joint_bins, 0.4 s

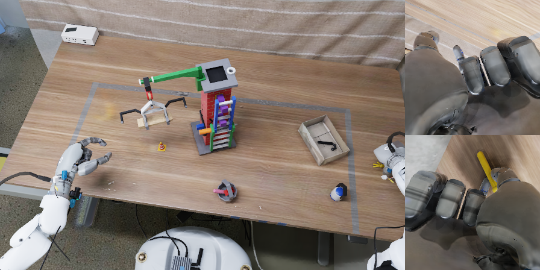R joints -12 -64 -57 -42 -59 25 -1, 577 -657 9, 2 -54 -84, -100 -4 0, 8, tips -43 -153 230, -43 -167 229, -20 -143 134, 1 -143 131, 21 -149 124. L joints 100 52 -10 -123 -7 8 22, 465 300 145, 49 -61 -62, 77 63 0, 30, tips -66 145 219, -65 184 219, -32 149 122, -11 151 120, 9 156 112. Camera 32 -62 1116, 47 6 -88, 12 -99 0

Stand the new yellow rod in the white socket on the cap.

130 115 134 110 137 135 143 0 128 128 128 128 128 128 128 128 128 128 128 128 128 128 128 128 128 128 128 128 128 128 86 128 128 128 128 128 128 128 128 128 128 128 128 128 128 128
